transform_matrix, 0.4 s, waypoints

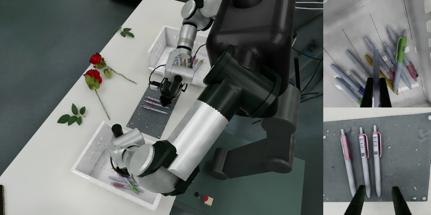R 249 -41 34, 20 -2 -98, -10 -100 0, 46. L 268 347 47, 0 0 -100, 45 90 0, 10. Camera 38 609 1007, 19 -52 -84, -94 -35 0
right matrix: 0.974 -0.100 0.205 0.249 -0.097 -0.995 -0.021 -0.041 0.206 0.001 -0.979 0.034; gripper: 0.046
left matrix: -0.895 0.445 -0.005 0.268 0.445 0.895 0.005 0.347 0.006 0.002 -1.000 0.047; gripper: 0.010

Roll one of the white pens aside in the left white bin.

right matrix: 0.974 -0.101 0.204 0.249 -0.098 -0.995 -0.021 -0.041 0.206 0.000 -0.979 0.034
left matrix: -0.945 0.327 -0.007 0.263 0.327 0.945 -0.002 0.324 0.006 -0.004 -1.000 0.043; gripper: 0.000
